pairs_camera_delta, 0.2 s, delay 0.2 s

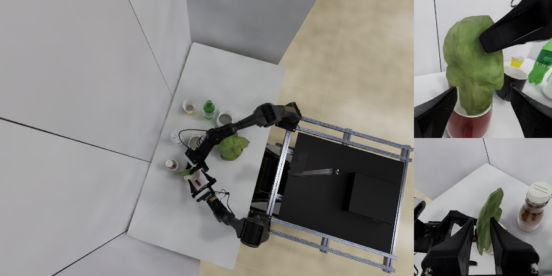R -81 155 1160, -52 75 41, -61 -66 44, 24. L -53 196 1219, -57 -76 31, 79 -61 -5, 77. Camera 1351, -1 -18 -98

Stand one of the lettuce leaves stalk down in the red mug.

R: position x=+5 y=+7 z=+12 rotation rx=+4.1 ry=-2.2 rz=-0.1 grip=-1 | L: position x=+17 y=+20 z=-15 rotation rx=-0.1 ry=-0.3 rz=+0.8 grip=-1
